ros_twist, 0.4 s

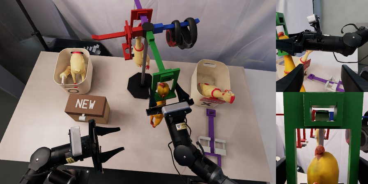R 325 -70 393, 94 33 6, 32 -95 2, 88. L 139 69 386, 33 -94 8, -94 -33 -1, 54. Camera 53 10 902, 44 2 -90, 9 -100 2

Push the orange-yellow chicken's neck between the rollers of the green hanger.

right_twist: {linear: {x: 0.027, y: 0.007, z: -0.006}, angular: {x: 0.00, y: 0.00, z: -0.01}}
right_gripper: {position: 0.046}
left_twist: {linear: {x: 0.000, y: 0.000, z: 0.000}, angular: {x: 0.00, y: 0.00, z: 0.00}}
left_gripper: {position: 0.055}
